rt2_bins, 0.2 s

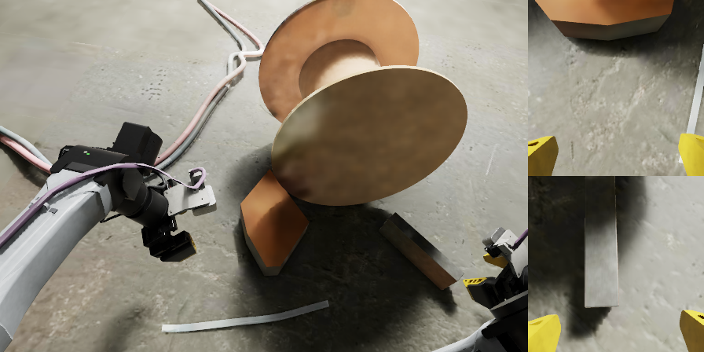R 207 -516 107, 48 33 -81, 60 -80 3, 80. L 281 88 172, 8 -45 -89, -96 -29 6, 80. Camera -2 -7 745, 57 -9 -81, -5 -100 7

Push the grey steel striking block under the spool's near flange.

0 128 128 128 128 128 128 39 128 128 128 128 128 129 40
